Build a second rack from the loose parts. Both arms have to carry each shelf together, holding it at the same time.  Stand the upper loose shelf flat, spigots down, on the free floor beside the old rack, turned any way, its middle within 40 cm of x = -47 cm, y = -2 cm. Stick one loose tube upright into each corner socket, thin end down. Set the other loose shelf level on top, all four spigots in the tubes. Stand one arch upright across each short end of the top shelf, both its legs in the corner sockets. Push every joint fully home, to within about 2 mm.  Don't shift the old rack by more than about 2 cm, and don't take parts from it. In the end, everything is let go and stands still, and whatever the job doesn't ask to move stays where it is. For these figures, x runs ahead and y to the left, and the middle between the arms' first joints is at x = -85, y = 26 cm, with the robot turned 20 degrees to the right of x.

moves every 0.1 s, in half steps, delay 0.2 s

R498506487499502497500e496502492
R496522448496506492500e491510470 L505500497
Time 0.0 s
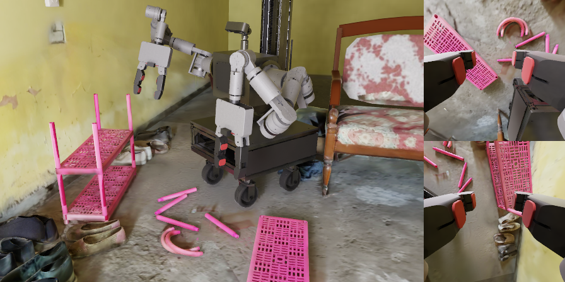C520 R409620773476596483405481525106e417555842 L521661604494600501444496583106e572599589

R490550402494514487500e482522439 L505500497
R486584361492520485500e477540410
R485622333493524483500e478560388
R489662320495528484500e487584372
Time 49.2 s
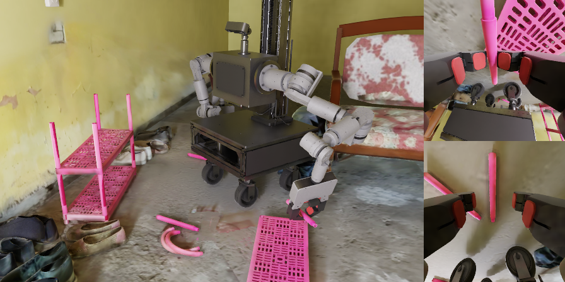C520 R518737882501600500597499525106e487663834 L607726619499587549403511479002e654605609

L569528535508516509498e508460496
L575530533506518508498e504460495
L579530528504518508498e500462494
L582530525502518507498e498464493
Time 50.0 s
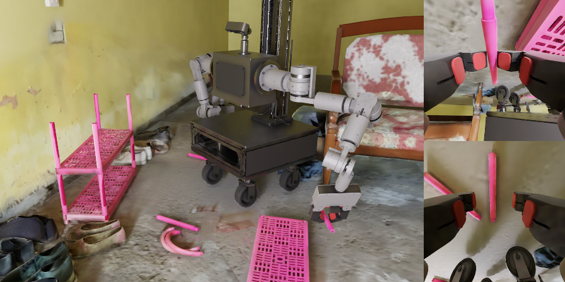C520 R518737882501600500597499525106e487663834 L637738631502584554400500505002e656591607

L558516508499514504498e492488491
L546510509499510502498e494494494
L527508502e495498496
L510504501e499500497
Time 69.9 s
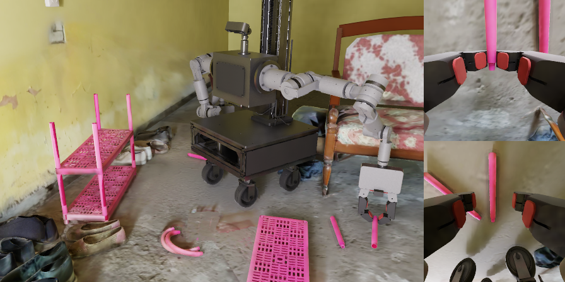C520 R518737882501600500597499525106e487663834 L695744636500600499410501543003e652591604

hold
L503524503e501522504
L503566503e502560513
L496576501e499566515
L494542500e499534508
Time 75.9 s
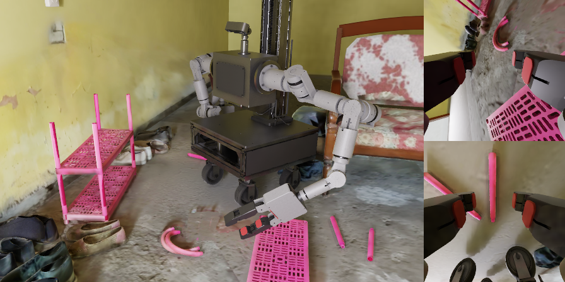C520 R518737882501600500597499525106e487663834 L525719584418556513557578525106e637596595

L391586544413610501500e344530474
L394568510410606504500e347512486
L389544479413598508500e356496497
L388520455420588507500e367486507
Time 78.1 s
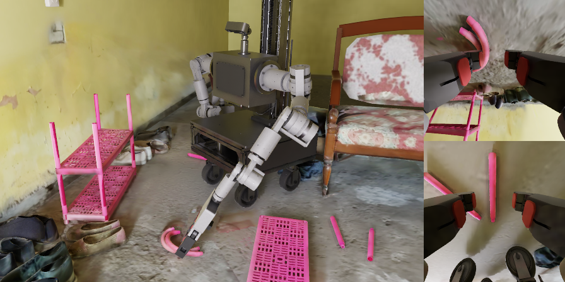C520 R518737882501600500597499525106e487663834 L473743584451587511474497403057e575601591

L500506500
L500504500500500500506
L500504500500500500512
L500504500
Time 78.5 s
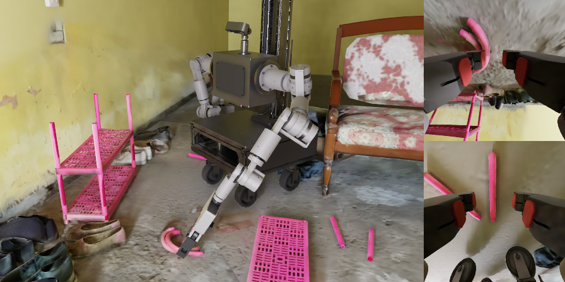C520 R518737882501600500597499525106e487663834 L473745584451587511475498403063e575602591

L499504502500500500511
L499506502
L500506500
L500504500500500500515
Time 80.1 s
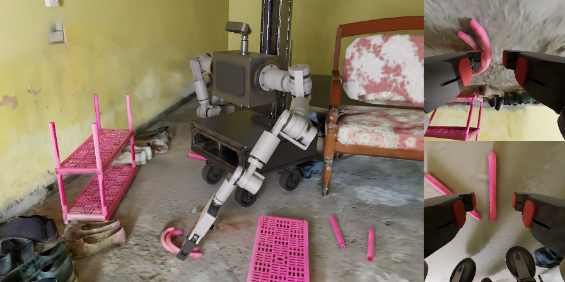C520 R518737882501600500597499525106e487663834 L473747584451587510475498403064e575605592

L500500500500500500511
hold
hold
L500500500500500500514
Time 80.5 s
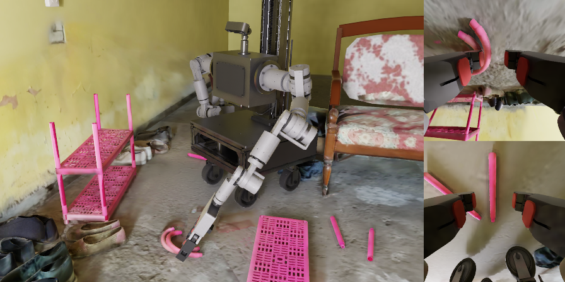C520 R518737882501600500597499525106e487663834 L473747584451587510475497403058e575605592

hold
L500500500500500500507
L501500498500500500512
hold
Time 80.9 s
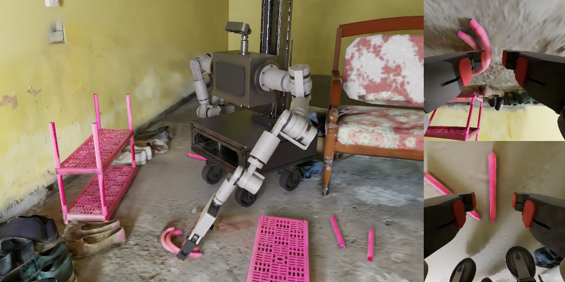C520 R518737882501600500597499525106e487663834 L473747584451587510475497403063e575605592

L500500500500500500512
hold
hold
L500502500500500500515
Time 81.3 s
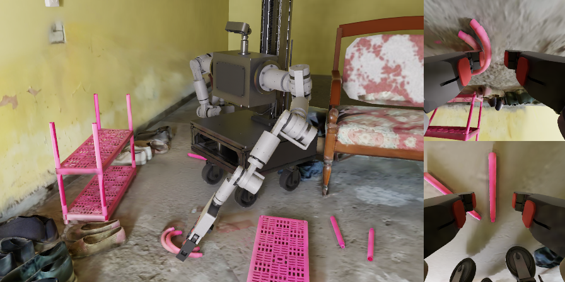C520 R518737882501600500597499525106e487663834 L473747584451587511475498403058e575605592

L500504500
L500504500500500500505
L500504500500500500508
L500504500
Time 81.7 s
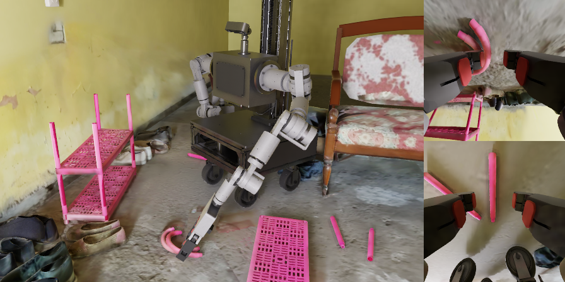C520 R518737882501600500597499525106e487663834 L473748584451587510475498403066e575605592

L499504502500500500511
L499504502
L500504500
L501504498500500500513
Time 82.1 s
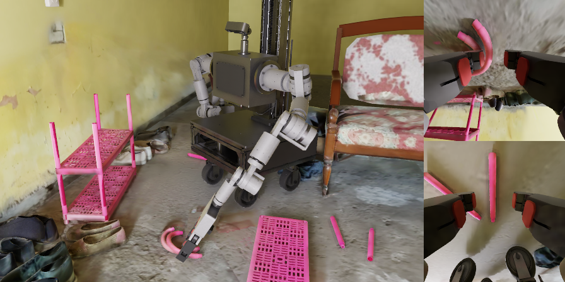C520 R518737882501600500597499525106e487663834 L473749584452587511475498403060e574606592

hold
L499504502500500500508
L500504500500500500505
L500504500
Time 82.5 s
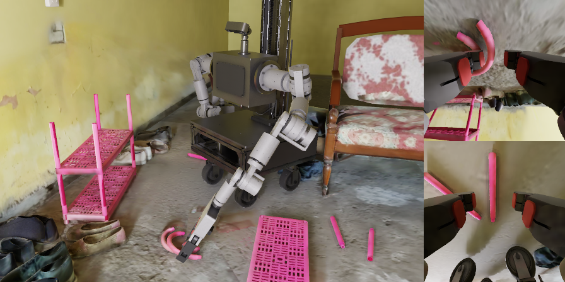C520 R518737882501600500597499525106e487663834 L473749584452587510475498403067e574606593

L498504499500500500511
L499504502
L499504502
L500504500500500500513
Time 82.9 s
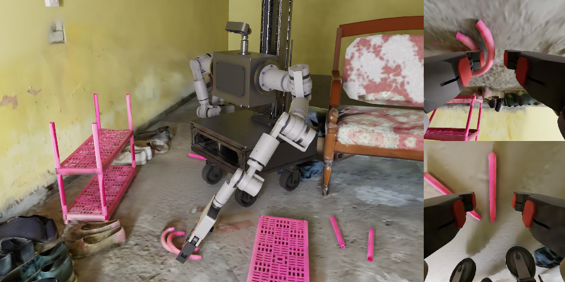C520 R518737882501600500597499525106e487663834 L473750584452587510475498403059e574607593

L500504500
L499504502500500500510
L500504500
L500504500
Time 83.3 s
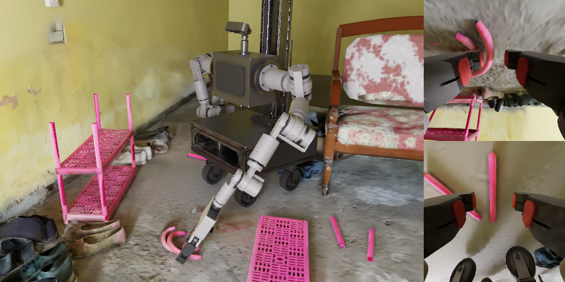C520 R518737882501600500597499525106e487663834 L473751584451587510475498403063e574608593

L501504503
L500504500
L500506500500500500508
L501504503
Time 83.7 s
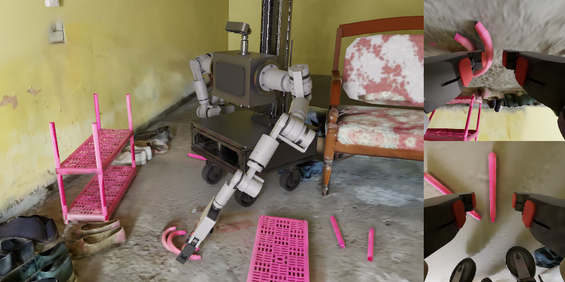C520 R518737882501600500597499525106e487663834 L473751583451587510475497403061e574609594

L502504501
L500504500500500500509
L499504502
L499504502
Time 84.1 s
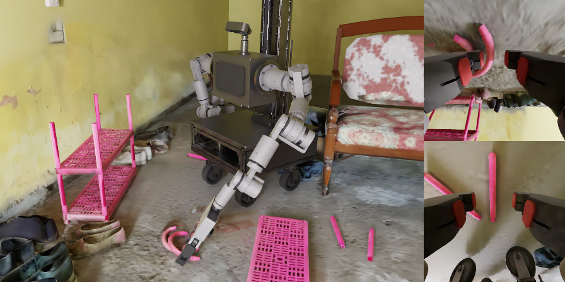C520 R518737882501600500597499525106e487663834 L473752583451587510476497403063e574609594

L502506501
hold
L499500502500502500510
hold
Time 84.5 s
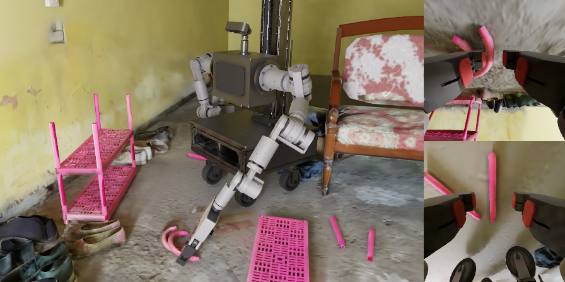C520 R518737882501600500597499525106e487663834 L473753582451587509476497403061e573610594

hold
L500500500500500500505
L502502501
L500502500500500500508
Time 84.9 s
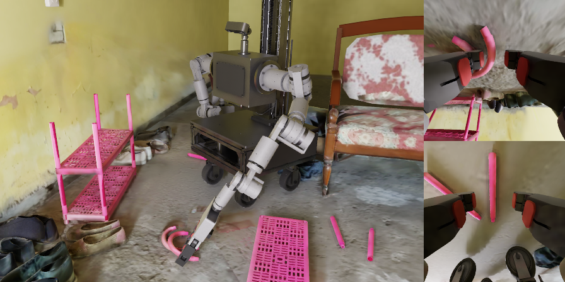C520 R518737882501600500597499525106e487663834 L473753583451587510475497403060e573610594

L500500500
hold
L500500500500500500512
hold
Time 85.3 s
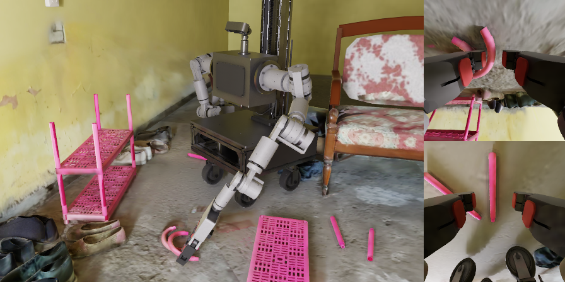C520 R518737882501600500597499525106e487663834 L473753583451587510475497403061e573611595

hold
L501500498500500500507
hold
L500500500500500500510
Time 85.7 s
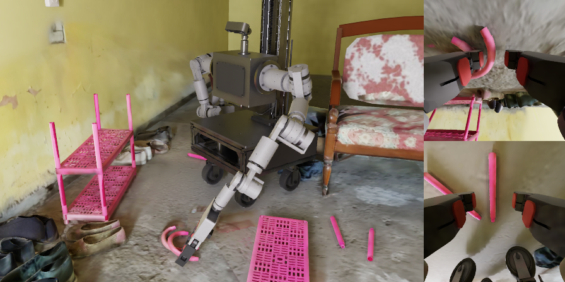C520 R518737882501600500597499525106e487663834 L473753583451587510475497403060e573611595

hold
hold
L498498499500500500511
hold
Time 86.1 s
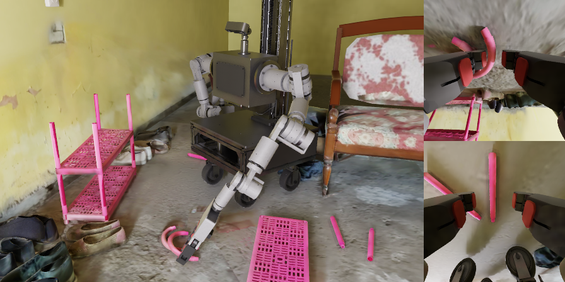C520 R518737882501600500597499525106e487663834 L473753583451587510475497403060e573611595

hold
L500500500500500500512
hold
L500500500500500500506
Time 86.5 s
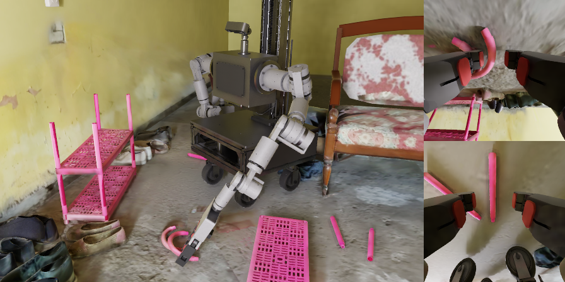C520 R518737882501600500597499525106e487663834 L473753583451587510475497403063e573611595

L501500503500500500507
L500500500
L500500500500500500507
hold
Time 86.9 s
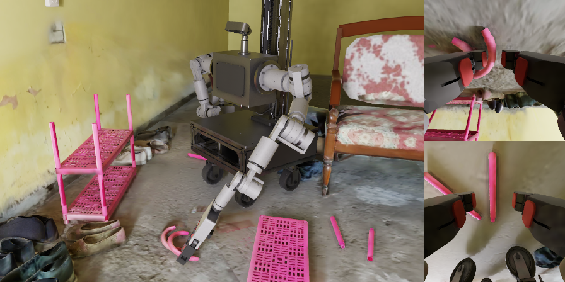C520 R518737882501600500597499525106e487663834 L473753584451587510475497403059e573611595

L500502500500500500481
L500504500500500500491
L500506500500500500484
L500506500500500500480
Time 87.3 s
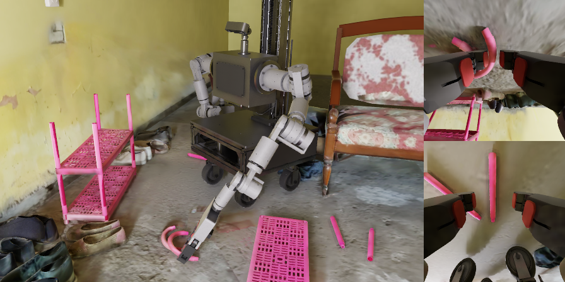C520 R518737882501600500597499525106e487663834 L473753584451587511475498403043e573611595

L500504500500500500496
L500504500500500500488
L500504500500500500496
L499506502
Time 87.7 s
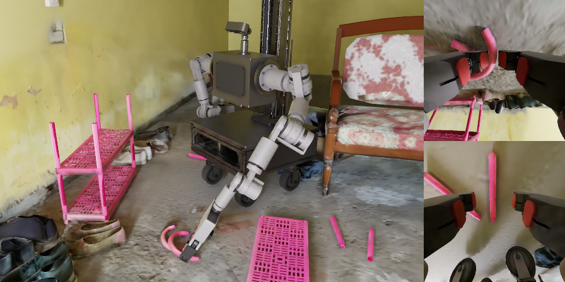C520 R518737882501600500597499525106e487663834 L473755584452587510475497403011e573612595

L500486500
L500466500
L499426497
L497396495
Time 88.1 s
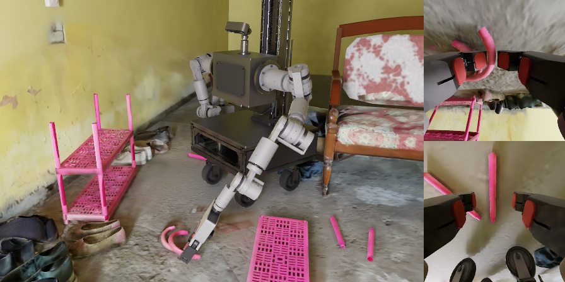C520 R518737882501600500597499525106e487663834 L473753584452587511475498403003e573610594

L496430492
L494476492
L500500500
hold
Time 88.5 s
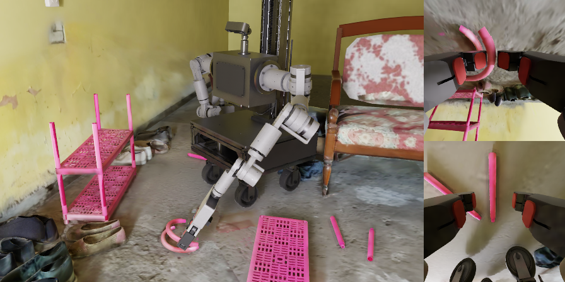C520 R518737882501600500597499525106e487663834 L472738583451586510475497403003e576597590

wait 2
L481502519503500503498e497510503
L435504576509498511498e486530512
L390508645515494520498e473552525
L374512701523490520498e464572539
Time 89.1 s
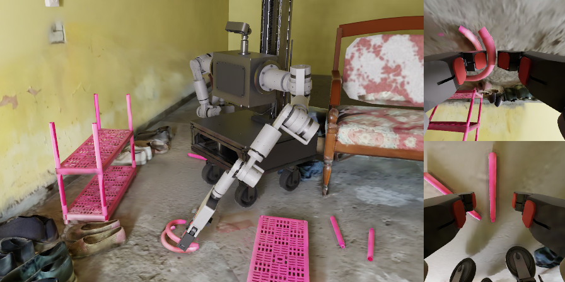C520 R518737882501600500597499525106e487663834 L469739586449586511475498403003e575600591

L394522728530484516498e464588551
L429528736535478507498e473592558
L474536721535478495498e479584558
L499532678528484490498e488566551
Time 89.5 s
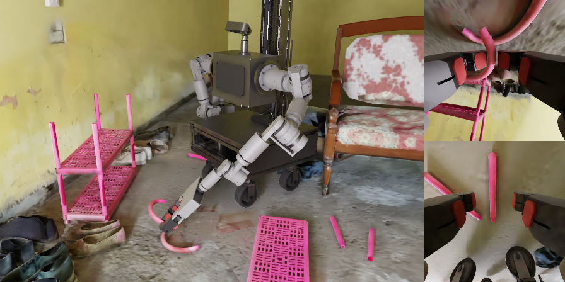C520 R518737882501600500597499525106e487663834 L445741628437575520484513402003e569614598

L508520612519490494498e497544535
L510510545510494495498e502520513
L504504506
hold
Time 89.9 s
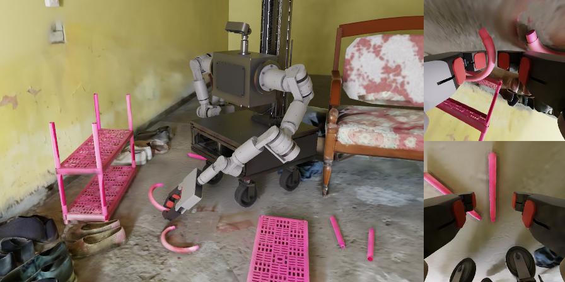C520 R518737882501600500597499525106e487663834 L445747661438573528494531405003e566626607

hold
hold
L494500504498500499498e496502505
L480500515494500500498e482506517
L467500529488502498498e462506532
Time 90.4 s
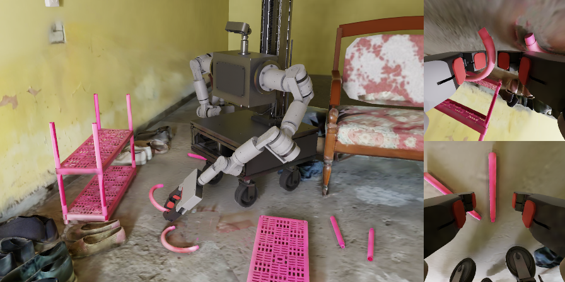C520 R518737882501600500597499525106e487663834 L445747660439574527494530405003e566626608

L461498548482504496498e446506550
L467498569482504492498e437506564
L480496586479508487498e433504577
L501496599478512482498e434500586
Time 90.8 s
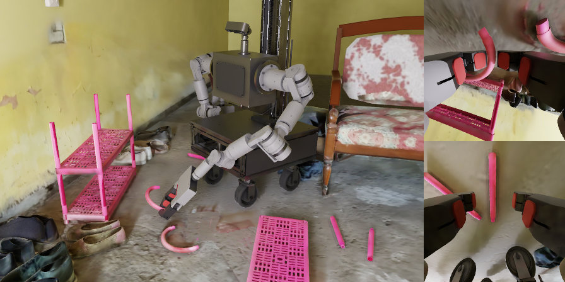C520 R518737882501600500597499525106e487663834 L438748667441578520494521402003e558627616

L523494609481514481498e439496590
L544490609482516479498e446492588
L558486605483518480498e456490584
L563484592485518480498e466488573
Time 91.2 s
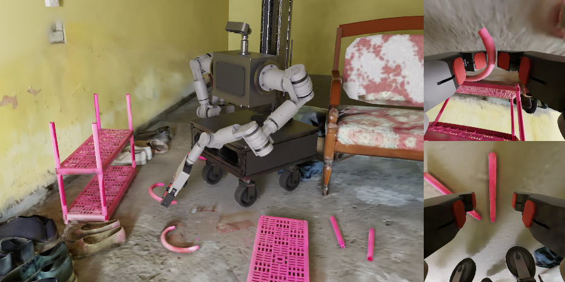C520 R518737882501600500597499525106e487663834 L440746688452587513486507401003e545627633

L557488569489516484498e475490557
L537492542495510490498e487494534
L515496518e496498513
hold
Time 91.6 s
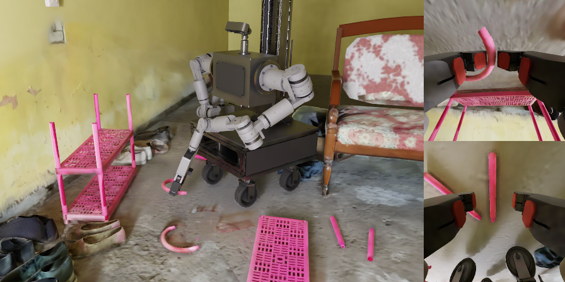C520 R518737882501600500597499525106e487663834 L452744705465593510475501403003e538626646

hold
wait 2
L498524499e503508511
L500568500e511524531
L502576501e514528534
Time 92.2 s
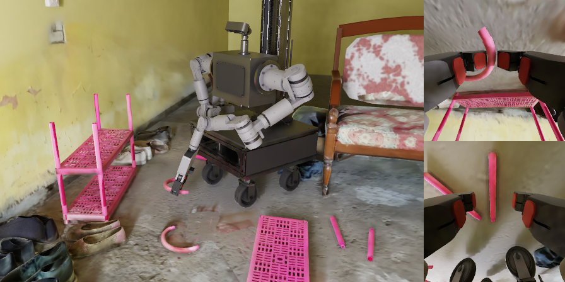C520 R518737882501600500597499525106e487663834 L452744706466593510474501403003e538626648

L505540504e508516521
L501508503
hold
hold
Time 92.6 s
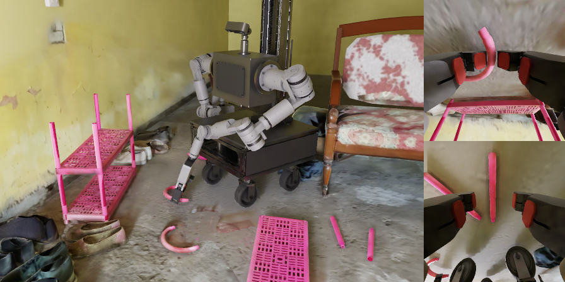C520 R518737882501600500597499525106e487663834 L453755704466594509475500403003e540630652

hold
L499500502500500500540
L499498502500500500540
L500498500500500500540
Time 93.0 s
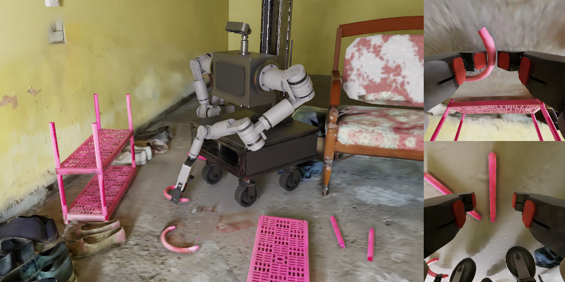C520 R518737882501600500597499525106e487663834 L453755705466594509475500403012e540630652

L501498498500500500540
L500498500500500500540
L500498500500500500527
L500498500500500500512
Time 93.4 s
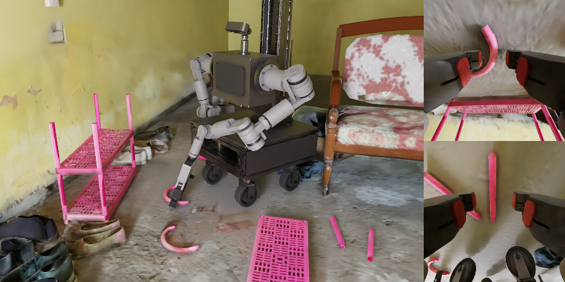C520 R518737882501600500597499525106e487663834 L453754705466594510475501403089e540629652

hold
L500468500
L501436498
L497420497
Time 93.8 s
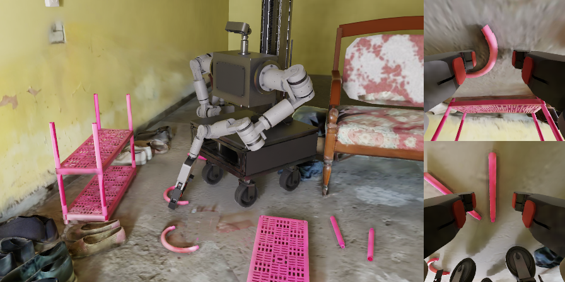C520 R518737882501600500597499525106e487663834 L453753705466594509474501403106e540629651

L499418496e480456472
L499450497e486470485
L499486497
hold
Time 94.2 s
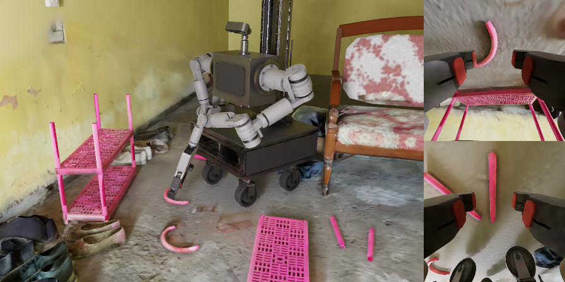C520 R518737882501600500597499525106e487663834 L452737706465593510474500403106e537623645

hold
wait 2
L494500494499498502500e498498499
L472498476498496508500e496492494
L445494455496494513500e494484485
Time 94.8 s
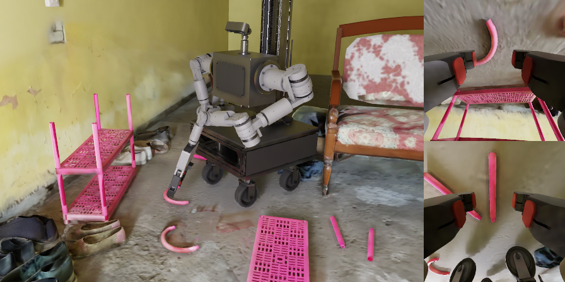C520 R518737882501600500597499525106e487663834 L452736706465593510474500403106e536621644

L422486437494494519500e492476479
L408482420494492525500e493468470
L403478410495494528500e493462462
L409478399496496526500e492454460
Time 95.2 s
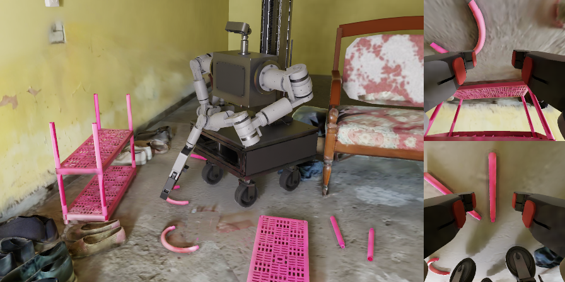C520 R518737882501600500597499525106e487663834 L440736696455589505479495402106e535618641

L421478394497500522500e495450458
L443486391499502516500e498448455
L471498383499502508500e500444454
L503512375502502501500e502442454
